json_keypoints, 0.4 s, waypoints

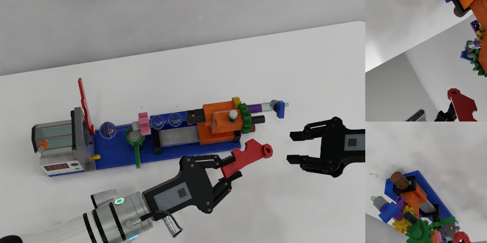R 336 -163 194, 32 77 -55, -93 38 -2, 33. L 315 -48 203, 30 -95 -2, 85 26 47, 18. Camera 110 55 785, 45 -7 -89, -15 -99 0
{"right": {"points": [297.2, -256.0, 260.0, 360.9, -173.6, 194.7, 311.3, -153.3, 193.8]}, "left": {"points": [278.3, 66.0, 205.6, 330.5, -43.5, 211.9, 298.6, -53.2, 194.4]}}

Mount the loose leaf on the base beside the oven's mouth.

{"right": {"points": [346.1, -119.9, 306.2, 390.8, -25.7, 241.0, 338.0, -21.7, 232.6]}, "left": {"points": [285.3, 147.2, 256.2, 347.8, 51.0, 219.3, 332.2, 47.6, 207.3]}}
